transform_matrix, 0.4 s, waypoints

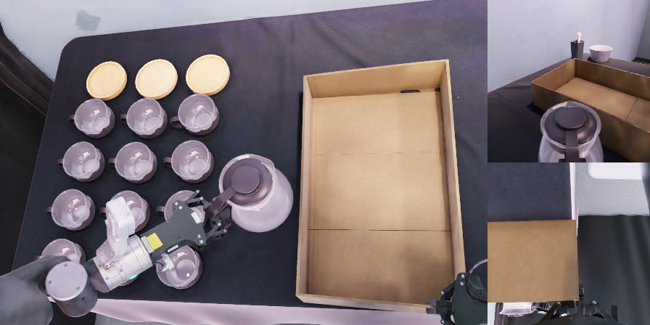R 247 -72 83, -1 71 -71, -100 -1 0, 3. L 367 270 102, 63 -70 -34, -74 -67 0, 20. Camera 160 -1 875, 34 28 -90, 13 -96 -25
right matrix: 0.009 -1.000 -0.012 0.247 -0.706 -0.015 0.708 -0.072 -0.708 0.002 -0.706 0.083; gripper: 0.003
left matrix: 0.229 -0.740 0.632 0.367 -0.252 -0.672 -0.696 0.270 0.940 0.000 -0.341 0.102; gripper: 0.020

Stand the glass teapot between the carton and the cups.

right matrix: 0.007 -1.000 -0.012 0.247 -0.706 -0.014 0.708 -0.072 -0.708 0.003 -0.706 0.083; gripper: 0.000
left matrix: 0.229 -0.740 0.633 0.365 -0.256 -0.673 -0.694 0.271 0.939 -0.003 -0.343 0.096; gripper: 0.000
